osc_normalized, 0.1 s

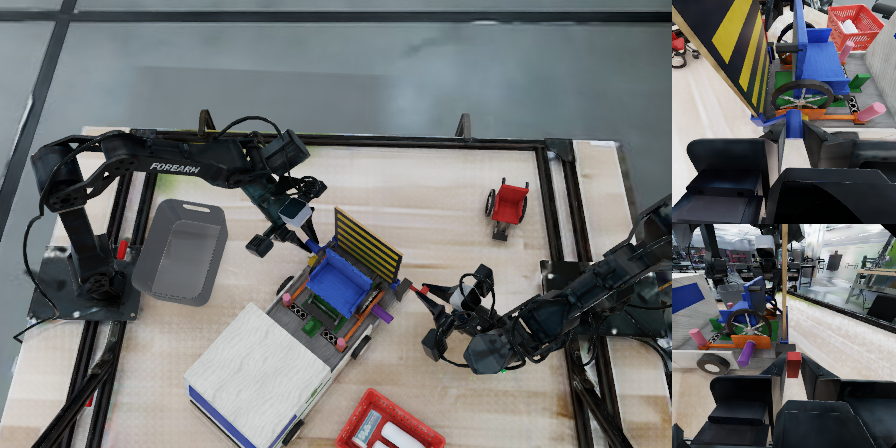R -9 -148 88, 58 74 -34, 79 -61 0, 15. L 78 64 93, -42 -57 -71, -80 60 -2, 17. Camera -309 -5 1013, 42 2 -91, 3 -100 -1

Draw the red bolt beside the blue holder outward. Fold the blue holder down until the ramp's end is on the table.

[0.001, 0.005, 0.001, 0.000, 0.000, 0.000, 1.00, -0.003, 0.002, 0.000, -0.001, -0.001, -0.004, 0.58]
